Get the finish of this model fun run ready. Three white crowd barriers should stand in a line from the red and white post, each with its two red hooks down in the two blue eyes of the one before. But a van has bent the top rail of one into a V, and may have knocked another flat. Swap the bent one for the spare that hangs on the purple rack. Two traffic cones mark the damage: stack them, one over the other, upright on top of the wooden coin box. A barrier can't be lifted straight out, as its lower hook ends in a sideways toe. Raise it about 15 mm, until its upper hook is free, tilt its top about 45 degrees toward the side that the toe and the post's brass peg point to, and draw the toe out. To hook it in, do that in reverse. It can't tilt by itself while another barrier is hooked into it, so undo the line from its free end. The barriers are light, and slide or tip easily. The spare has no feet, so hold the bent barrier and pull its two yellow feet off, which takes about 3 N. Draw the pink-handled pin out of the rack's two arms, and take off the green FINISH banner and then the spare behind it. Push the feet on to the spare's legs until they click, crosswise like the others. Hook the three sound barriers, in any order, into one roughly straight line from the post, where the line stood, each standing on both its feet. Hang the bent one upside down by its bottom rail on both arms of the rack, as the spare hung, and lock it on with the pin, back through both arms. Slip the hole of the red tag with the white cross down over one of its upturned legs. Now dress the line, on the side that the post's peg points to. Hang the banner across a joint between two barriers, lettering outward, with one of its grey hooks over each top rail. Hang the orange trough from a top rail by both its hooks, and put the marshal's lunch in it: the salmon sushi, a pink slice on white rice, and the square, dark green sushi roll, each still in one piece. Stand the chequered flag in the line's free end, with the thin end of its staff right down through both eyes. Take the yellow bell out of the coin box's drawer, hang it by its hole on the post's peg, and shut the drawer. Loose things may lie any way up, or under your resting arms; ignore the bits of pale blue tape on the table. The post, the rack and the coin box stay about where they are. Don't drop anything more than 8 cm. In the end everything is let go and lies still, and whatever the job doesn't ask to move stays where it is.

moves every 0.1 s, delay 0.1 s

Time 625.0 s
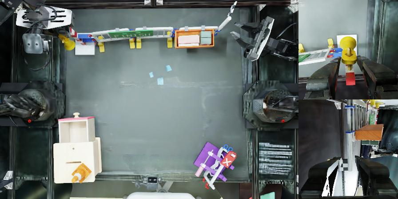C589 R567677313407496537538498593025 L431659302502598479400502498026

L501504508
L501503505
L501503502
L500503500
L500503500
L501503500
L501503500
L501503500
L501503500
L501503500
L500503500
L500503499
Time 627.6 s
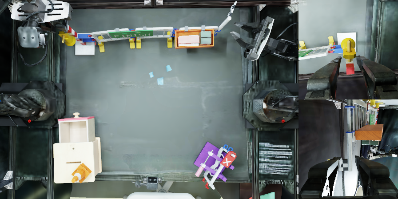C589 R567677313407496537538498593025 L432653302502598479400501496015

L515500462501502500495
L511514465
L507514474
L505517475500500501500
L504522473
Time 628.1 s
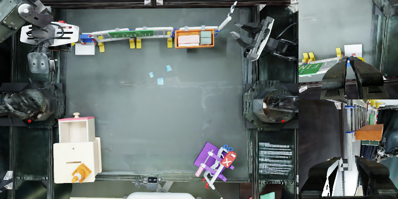C589 R567677313407496537538498593025 L438654288501598480400501498000

L506525468
L505517478
L501518478500499500500
L499523475
L500527470
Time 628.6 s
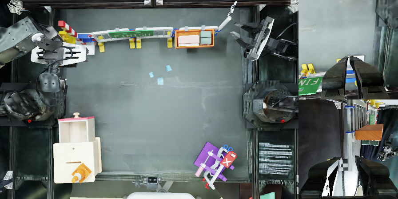C589 R567677313407496537538498593025 L439663277501598480400500497000

L500519478
L497519479501500501500
L495523476
L494527471
L496519480
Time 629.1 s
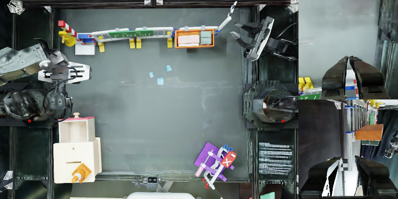C589 R567677313407496537538498593025 L438673265500598481400500497000

L493520481500499501500
L490525479
L488528473
L492520481
L490521482
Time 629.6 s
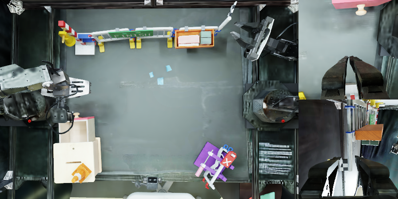C589 R567677313407496537538498593025 L434684255500598482400499497000

L486524482500498501500
L486524480
L488521483
L489518487
L490515489
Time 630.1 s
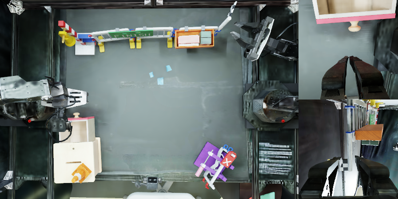C589 R567677313407496537538498593025 L429692248500598482400499495000

L492512492
L494510493
L494509494
L494508494
L495507495
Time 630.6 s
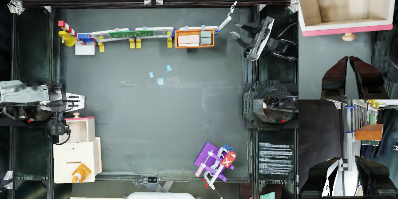C589 R567677313407496537538498593025 L426696245500598482400499495000

L496506496
L497504497
L499503499
L501501500500499501500
L503499501
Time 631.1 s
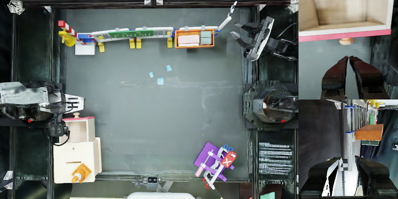C589 R567677313407496537538498593025 L425698244500598482400500495000

L503499500
L503499500
L502499500
L503499501
L503499501
L503499500
L503499500
L503499501
L504510495500499499500
L505522489
L506517479500500498500
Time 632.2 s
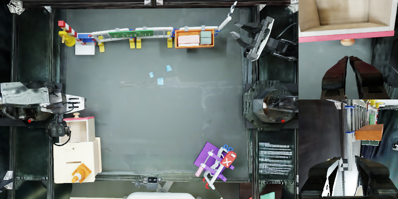C589 R567677313407496537538498593025 L426699244502598482400500494000

L508507473
L505501470499500499500
L503500469
L503500468
L503500468
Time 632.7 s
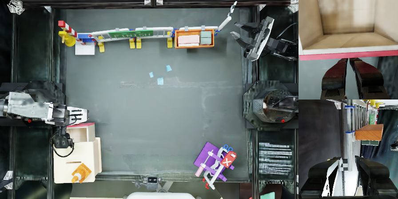C589 R567677313407496537538498593025 L427702232504598481400502493000

L505498468499501500500
L506498468
L506498470
L506498473
L505498478
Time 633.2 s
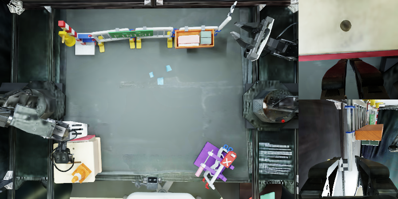C589 R567677313407496537538498593025 L427703219503598481400501493000

L505497481
L505497488
L505498493
L502498508499500499530
L500496522499499499530
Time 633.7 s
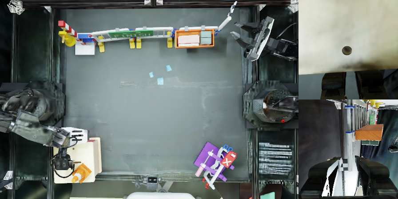C589 R567677313407496537538498593025 L427702215503598481400502494004

L502480529500498499521
L504466528
L503457525
L503454525
L502457524
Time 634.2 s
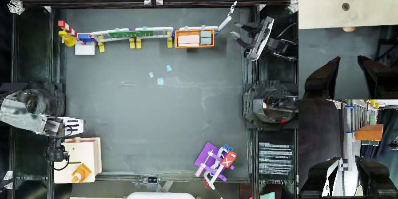C589 R567677313407496537538498593025 L427691226503598481400502493029

L502460522
L503474513
L504487506
L503496501
L501500500501501501500
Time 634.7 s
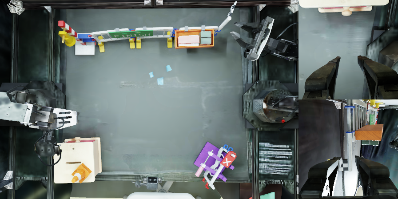C589 R567677313407496537538498593025 L427680232503598481400502492029

L500502500
hold
hold
hold
hold
hold
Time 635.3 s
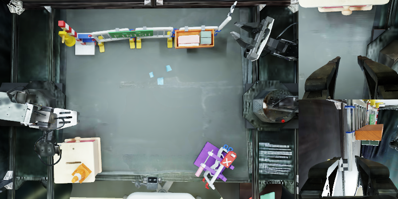C589 R567677313407496537538498593025 L427681233503598481400501493029

hold
hold
hold
hold
hold
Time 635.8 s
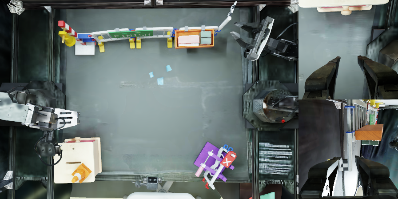C589 R567677313407496537538498593025 L427681232502598482400501493029

hold
hold
hold
hold
hold
